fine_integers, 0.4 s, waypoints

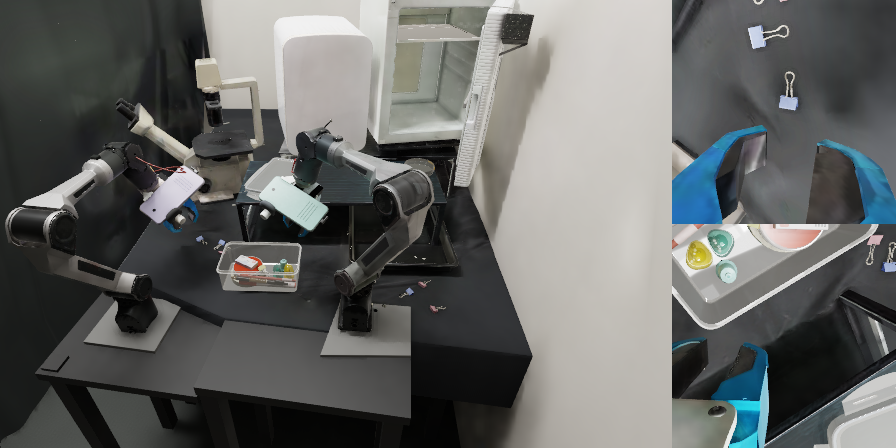R 193 -111 125, 25 27 -93, 40 85 35, 28. L 264 217 80, 37 -17 -92, -71 59 -39, 34. Camera -714 -240 786, 81 2 -58, 3 -100 1
19297,-11135,12455,6692,28362,4788,2801,26417,21710,7986,-12391,25585,-4608,3394

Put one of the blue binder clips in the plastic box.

19689,-17445,11348,17761,24017,5430,2885,25858,21275,7089,-12737,25801,-4568,3460
